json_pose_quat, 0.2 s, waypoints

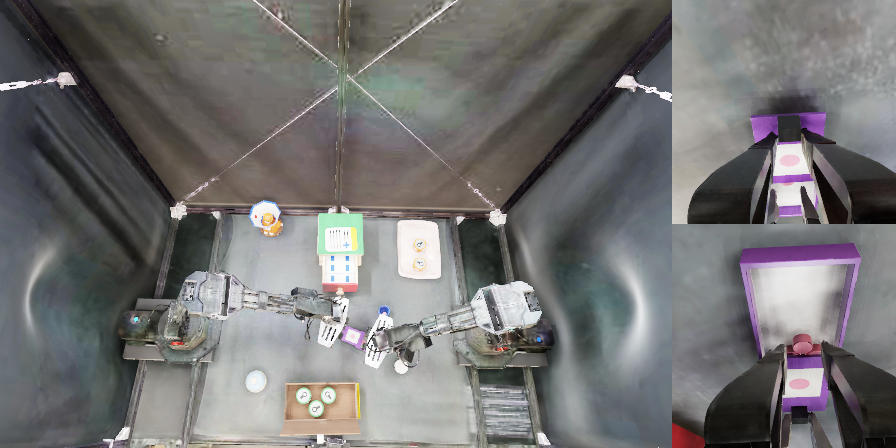R -29 -93 25, 8 23 -97, -94 35 0, 19. L 3 -15 32, -7 -20 -98, 93 -36 0, 14. Camera -212 17 1258, 43 -1 -90, 1 -100 1
{"right": {"position": [-0.029, -0.093, 0.025], "rotation": [0.099, -0.566, 0.815, 0.070], "gripper": 0.019}, "left": {"position": [0.003, -0.015, 0.032], "rotation": [0.063, 0.821, 0.560, -0.088], "gripper": 0.014}}

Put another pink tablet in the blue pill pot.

{"right": {"position": [-0.029, -0.092, 0.018], "rotation": [0.099, -0.565, 0.816, 0.067]}, "left": {"position": [0.003, -0.015, 0.031], "gripper": 0.000}}
